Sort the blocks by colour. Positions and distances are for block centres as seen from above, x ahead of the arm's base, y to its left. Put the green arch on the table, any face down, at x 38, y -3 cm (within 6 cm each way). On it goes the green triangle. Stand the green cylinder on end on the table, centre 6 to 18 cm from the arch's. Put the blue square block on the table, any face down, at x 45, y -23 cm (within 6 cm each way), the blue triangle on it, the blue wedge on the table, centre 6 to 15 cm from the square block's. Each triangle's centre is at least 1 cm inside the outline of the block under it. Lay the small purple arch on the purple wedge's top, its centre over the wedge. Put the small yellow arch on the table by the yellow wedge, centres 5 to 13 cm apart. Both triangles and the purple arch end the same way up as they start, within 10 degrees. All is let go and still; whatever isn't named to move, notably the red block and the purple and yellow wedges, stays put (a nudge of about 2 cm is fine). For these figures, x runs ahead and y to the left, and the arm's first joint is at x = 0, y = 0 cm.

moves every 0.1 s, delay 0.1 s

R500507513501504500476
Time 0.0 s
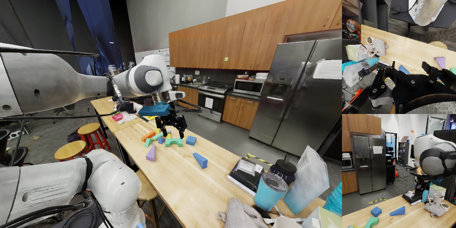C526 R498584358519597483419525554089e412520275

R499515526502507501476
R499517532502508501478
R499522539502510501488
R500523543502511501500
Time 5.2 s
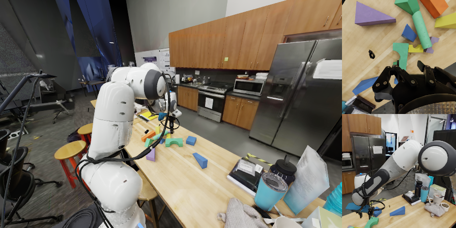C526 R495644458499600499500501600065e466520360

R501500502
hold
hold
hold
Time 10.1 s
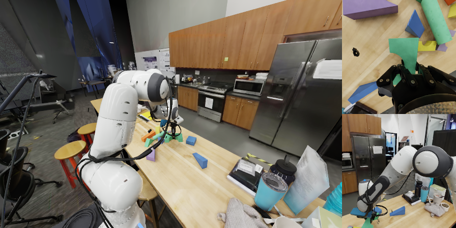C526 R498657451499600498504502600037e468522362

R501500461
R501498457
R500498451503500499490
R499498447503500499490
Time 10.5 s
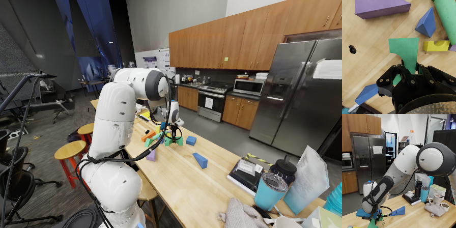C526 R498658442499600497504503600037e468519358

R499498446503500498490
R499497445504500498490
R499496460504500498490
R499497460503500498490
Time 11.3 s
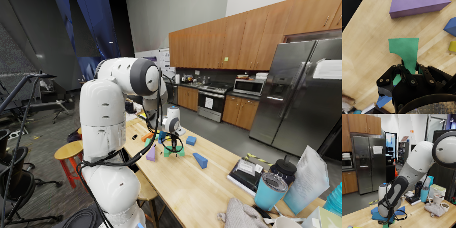C526 R498660416498600496504504600037e464512346

R502502461504500498490
R502504458504500498490
R502502467503500497490
R502505472503500497490
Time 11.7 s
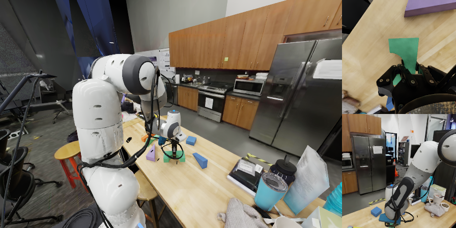C526 R498662405497600497504503600037e462510343

R502507478503500497490
R502509480503500497490
R503509482503500497490
R504509488503500498490
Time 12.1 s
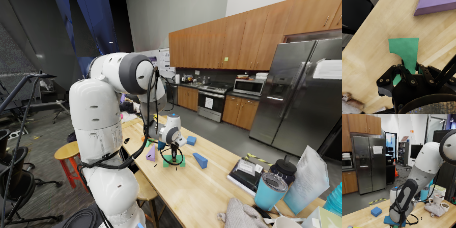C526 R497665399498600498504503600037e462509342

R504510494502499498490
R505510498502499498490
R505512500502499498490
R505513500502499498490
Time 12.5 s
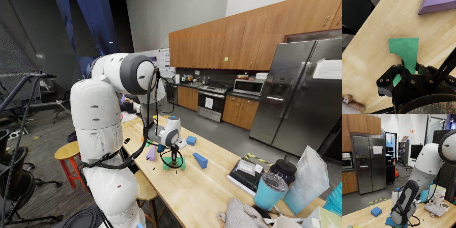C526 R497667397498600498505502600037e463510342

R505512501502499497490
R505510501502499497490
R505507502502500497490
R503505503502500498490
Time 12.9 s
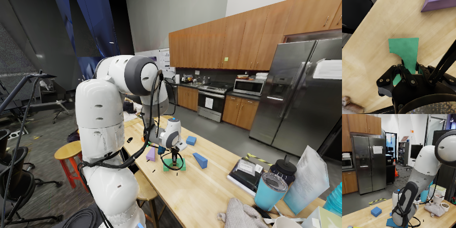C526 R497669397498600498504502600037e465511344

R503503504502500498490
R503502504502500498532
R503502504502500498532
R502502502502500498532
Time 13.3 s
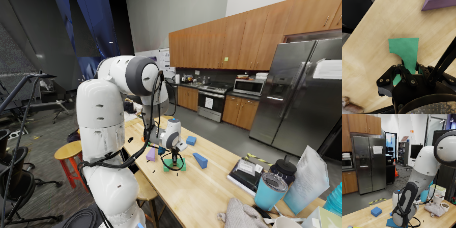C526 R498670397499600499503501600049e466511344

R501502501501501499524
R499501500500501499516
R499500499500501499507
hold
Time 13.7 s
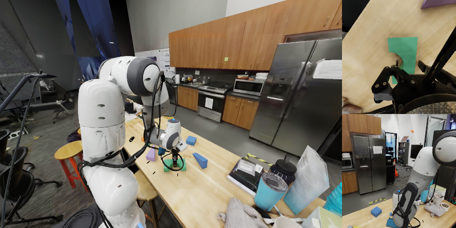C526 R498670398500600500504500600069e466512345

hold
hold
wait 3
R498483498500498500500
R497467496500497500500
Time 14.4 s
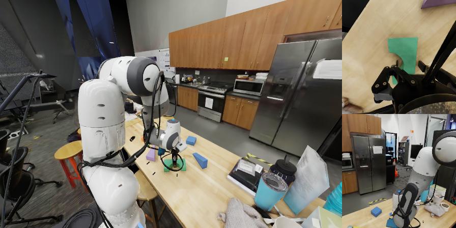C526 R498670398500600500504500600069e465511344

R505457507500489500520
R512452517499481501520
R519459527499478502518
R524469534498477502509
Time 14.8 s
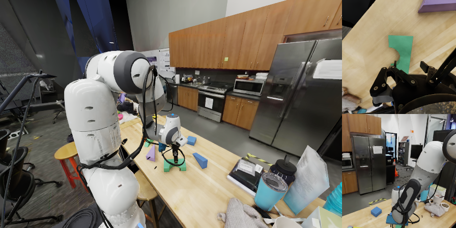C526 R501659402503600501491499600089e460508339

R521481531498480503500
R521489533498480503500
R522494536498479504500
R521498534497481504500
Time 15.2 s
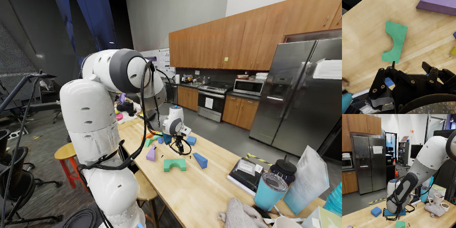C526 R507652411504600502472499596089e460508339

R524499537497480504500
R526499540497479504500
R524500536497480503500
R525499538497480503500
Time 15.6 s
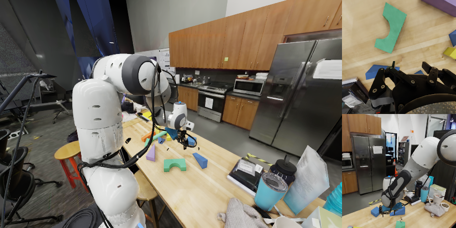C526 R514650421503600502455500589089e465511344

R526499540497478503500
R523499537498480504500
R525499539498480504500
R526499540498479504500
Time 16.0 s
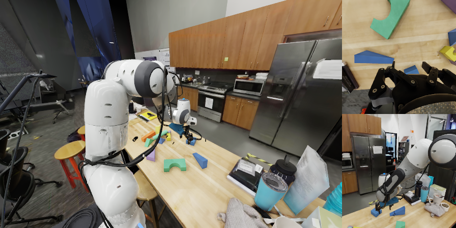C526 R521649431503600502440501580089e470515349

R524499537497480503500
R525500539498479503500
R523501539498480504500
R522501537498481504500
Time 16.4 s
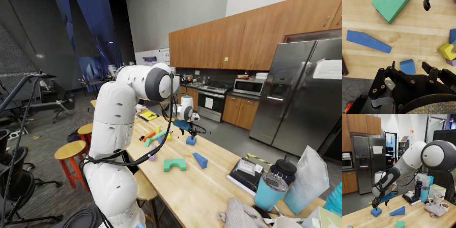C526 R528648441504600501426502567089e475519354

R517502528498486504500
R515504524498487504500
R512506521498488504500
R511506519498488504500
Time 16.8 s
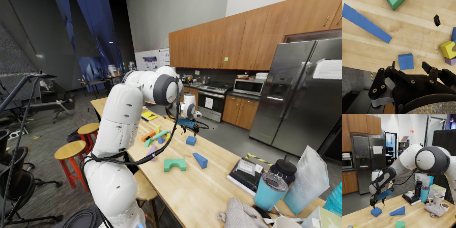C526 R532648448504600501419503558089e479524358

R509505517499490504500
R508505515499491504500
R507504513499492504500
R506503512498492504500
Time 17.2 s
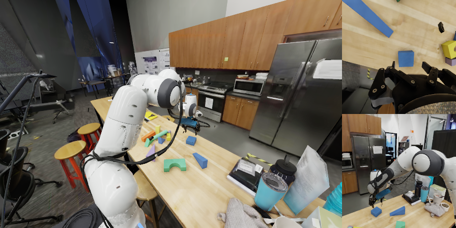C526 R535649452503600501415502552089e481528360

R506503512498492504500
R506503512499493504500
R504502509499494503500
R502502506499496503500
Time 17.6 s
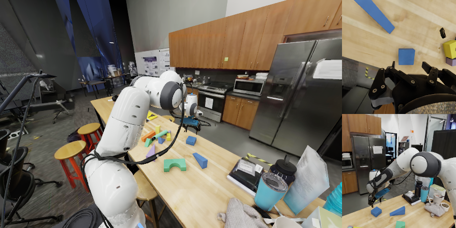C526 R537650454503600501413503548089e482530362

R500501504499496504500
R499500503499497504500
R499500503499497504500
R499500502499497504500
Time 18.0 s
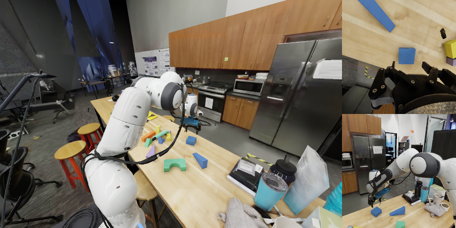C526 R537650454503600500412503547089e483531362

R500501502499498503500
R500501502
R499501502
R499501502
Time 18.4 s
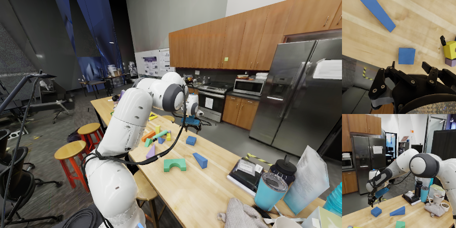C526 R537650455501600499411501546089e484532363

R498500501
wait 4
R499514501
R500529502500501500500
R500531503
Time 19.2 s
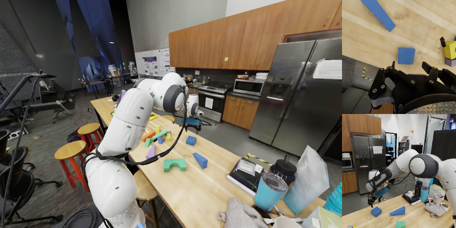C526 R536653455499600498411500545089e486534364

R502538505
R504541507502502498500
R506539507502502498500
R507536506502501497500
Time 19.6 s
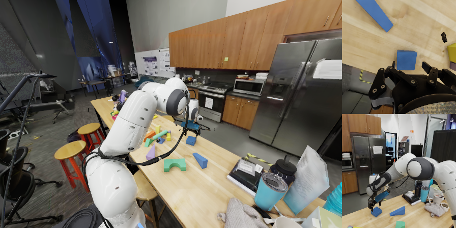C526 R535663454497600498411498546089e488538366

R507529506502501497500
R507524507502501496500
R506515506502501496500
R506509505501500495500
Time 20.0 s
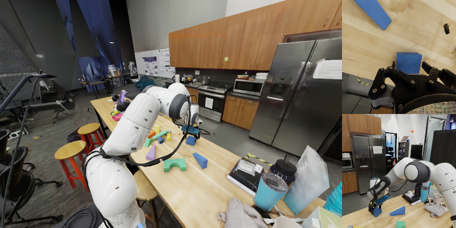C526 R535671455496600499411497546089e490542368

R506504504501500495500
R506501503501500495500
R506501502501501496460
R505502501501501496460
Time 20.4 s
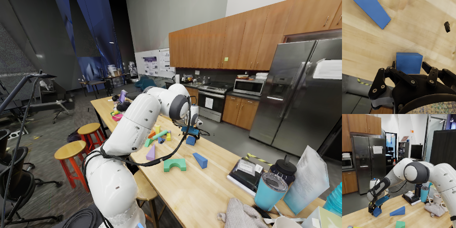C526 R535671455496600499411497546082e490542368

R505502501501501496460
R505502501501501496460
R503492499501501496460
R502481496501501496460
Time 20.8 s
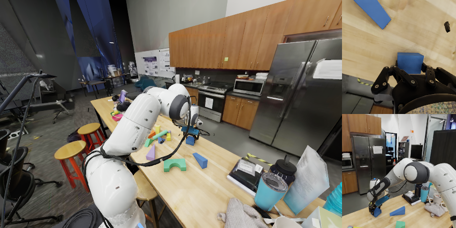C526 R535671455497600499411497546072e489542368

R501464496501501496460
R500449495500501496490
R497457492
R494470489
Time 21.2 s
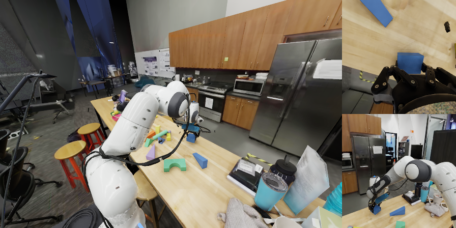C526 R538661457500600501411499546072e488539366

R492486489
R491496490
R492499491
R494498493
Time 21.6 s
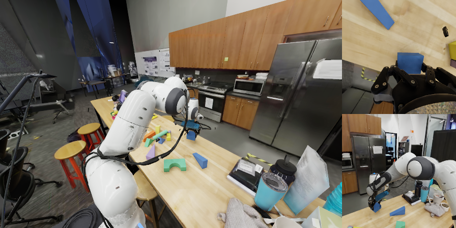C526 R536659455500600500411500546072e486535365

R497496496
R499495498
R501496499
hold
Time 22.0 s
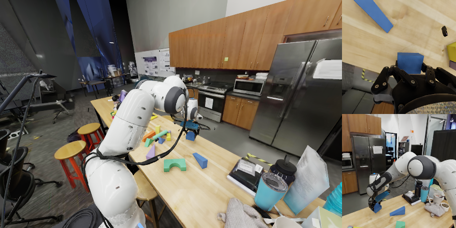C526 R535658454500600500412501547072e485534364

hold
R501502500
R500502501
R500502501
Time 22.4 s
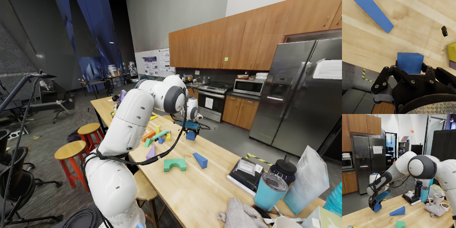C526 R536657453501600499412501547072e485533363

R500502501
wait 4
R503496488501496501490
R506491474501492501490
R507489470501491500490
R509483462501489500490
R508479458502487500490
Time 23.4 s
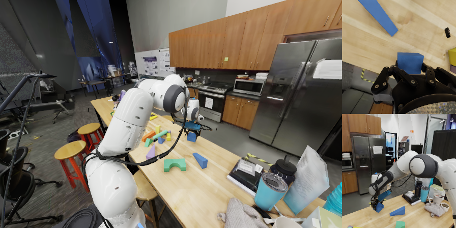C526 R538657446500600498409501542072e485531360

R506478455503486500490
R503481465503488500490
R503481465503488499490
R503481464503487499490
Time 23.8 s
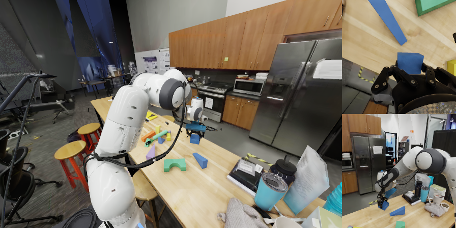C526 R541652434499600497406501533072e484525354

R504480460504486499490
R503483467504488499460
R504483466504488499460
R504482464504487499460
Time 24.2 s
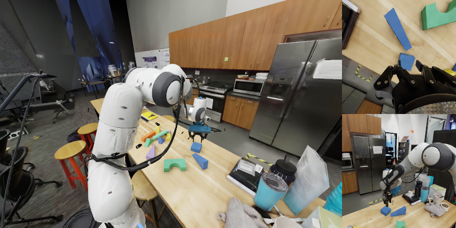C526 R543648423499600497403500523048e481520348

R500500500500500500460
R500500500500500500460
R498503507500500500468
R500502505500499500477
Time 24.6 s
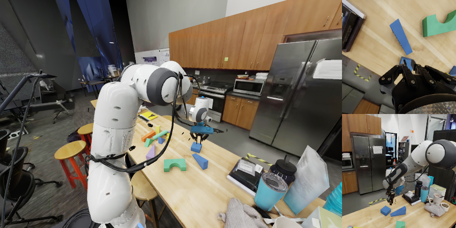C526 R543647420498600497402499521014e480518345

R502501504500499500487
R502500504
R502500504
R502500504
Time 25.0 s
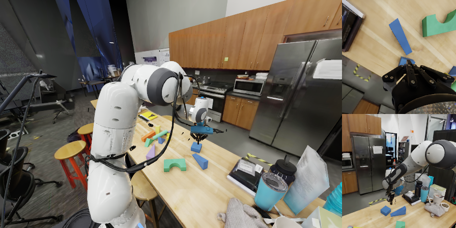C526 R543647420498600497402499521000e480518346

R503501516501504499540
R504501525501508499540
R505502529501510498540
R505505528501509498540
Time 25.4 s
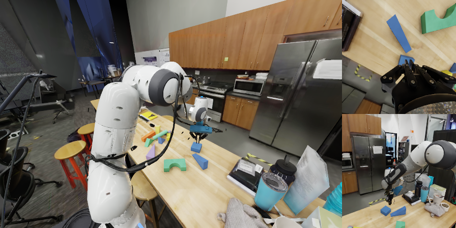C526 R543646424498600498404499527020e481519347

R504507524501508498540
R505508519500507498540
R506508516500506498540
R507507513500506498540
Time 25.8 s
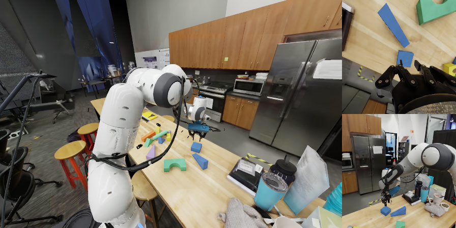C526 R542648431498600499406498535059e483522350

R508506512500505498534
R508505511500505497525
R508505511500504497517
R507505509500503497508
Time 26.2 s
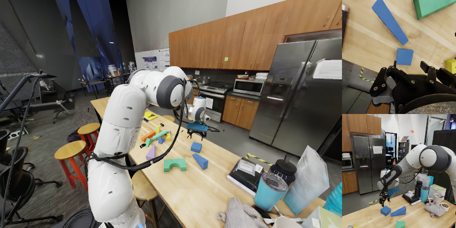C526 R542650434498600500408498539089e484523352

R506504507500502497500
R507503504
R507501503
R507501502
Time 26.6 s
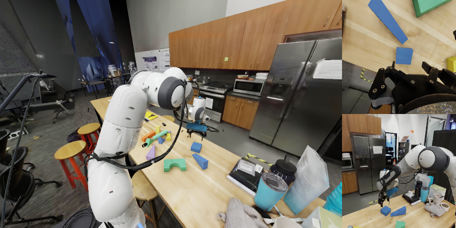C526 R542650435498600500409498541089e484524352

R507501502
R505501502
R503501503
R502501502
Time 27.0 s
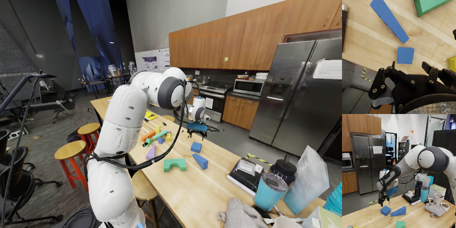C526 R544650435500600499409501541089e484524353

R501501501
hold
hold
hold
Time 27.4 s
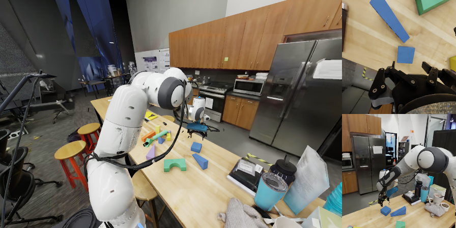C526 R544651435501600500409501541089e484525353

hold
R501514499500502501500
R502529499500505501500
R502530499500505501500
R501537500500504501500
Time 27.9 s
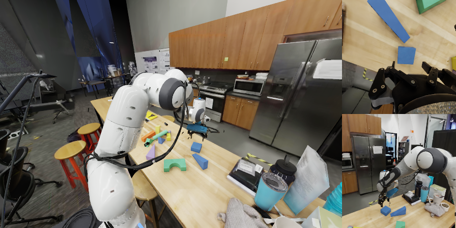C526 R544657434500600500410500544089e486527355

R500538501
R501535502
R501532502
R502526503
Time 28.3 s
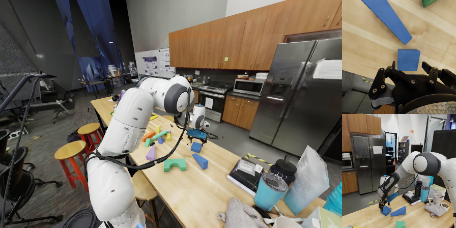C526 R544667434500600500411500545089e489531357

R502521503
R501513502
R501506501
R500501500
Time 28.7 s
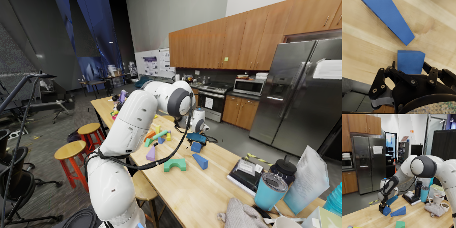C526 R544672434500600500411500545089e491534359

R500498499
R499497498500500499460
R499498498500500500460
R498498497500500500460
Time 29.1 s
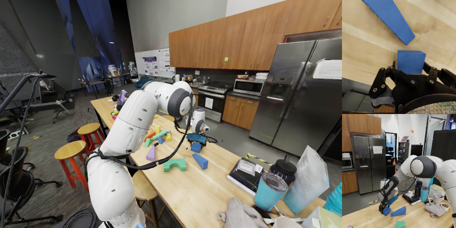C526 R544672434500600500411500545077e491535359

R498498497500501500460
R496488495500501500460
R494478492500500500460
R494460492500500500460
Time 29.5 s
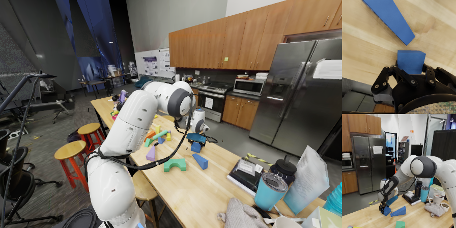C526 R544672435500600500411500545072e490534359

R493445491
R491453490
R488466488
R486482488498501504490
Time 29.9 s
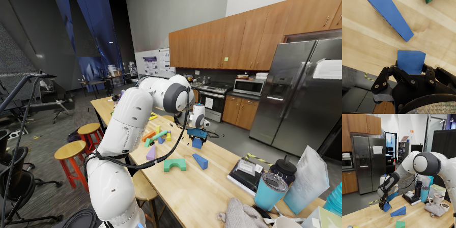C526 R546660435504600501411503545072e487529357

R485493488499501504490
R486497490499501504490
R487496491499501504490
R490494493499500503490
